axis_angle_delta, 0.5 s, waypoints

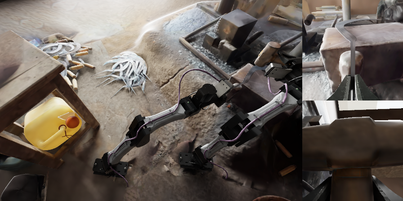R 321 -575 497, 99 14 0, 1 -2 100, 40. L 262 -391 356, 38 -92 -7, -92 -38 -1, 4. Camera -141 17 939, 54 -3 -84, -7 -100 -1

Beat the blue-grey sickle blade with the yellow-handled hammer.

right position: 0.1 -0.2 -0.2; rotation: 0.53 0.24 -0.81 0.8; gripper: 0.0
left position: -0.1 -0.1 -1.0; rotation: 0.98 0.18 -0.02 1.9; gripper: 0.0
